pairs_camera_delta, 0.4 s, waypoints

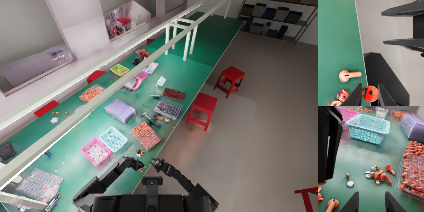R -61 432 1136, -85 -29 43, 48 -77 42, 27. L -129 463 1117, 66 41 62, 64 11 -76, 17. Camera 1215, 1 -66 -75

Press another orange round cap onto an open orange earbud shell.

R: position x=-52 y=-4 z=-8 rotation rx=-1.7 ry=-13.9 rz=+12.7 grip=+1 | L: position x=-42 y=-46 z=+17 rotation rx=-14.0 ry=+7.3 rz=-21.7 grip=-4
